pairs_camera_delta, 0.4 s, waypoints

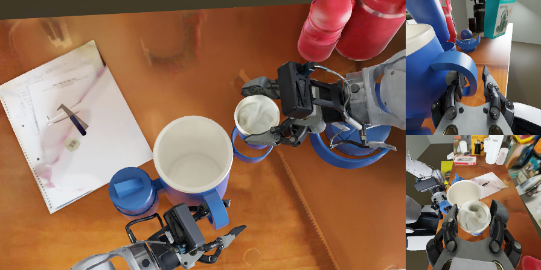R 67 -28 765, -94 14 31, -4 -95 31, 70. L 50 139 852, 87 -45 22, 49 84 -22, 36. Camera 977, 0 -32 -95

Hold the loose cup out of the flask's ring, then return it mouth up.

R: position x=+2 y=+7 z=+27 rotation rx=+0.0 ry=+0.0 rz=+0.1 grip=-40 | L: position x=-34 y=+18 z=-7 rotation rx=-0.3 ry=-0.3 rz=+0.0 grip=+1
